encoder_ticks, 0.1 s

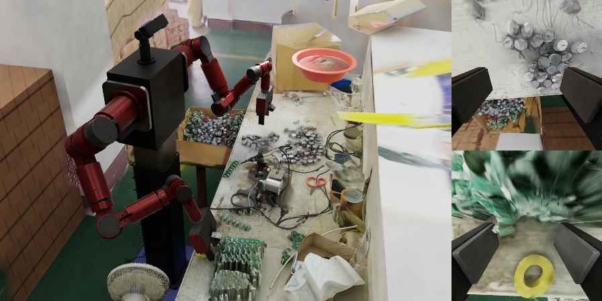R joints 127 -65 40 97 30 -85 -140, 428 -378 24, 37 7 -93, 16 -99 -1, 61. L joints -114 -89 107 -117 -10 140 -24, 373 443 127, 0 3 -100, 2 -100 -3, 78. Camera 877 -1470 1276, -29 77 -56, 94 35 0
3492,1310,2498,3154,2391,1077,450,61,750,1039,3266,715,1934,3640,1778,78

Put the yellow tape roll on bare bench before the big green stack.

3492,1310,2499,3155,2391,1077,451,60,750,1039,3266,715,1934,3640,1778,71
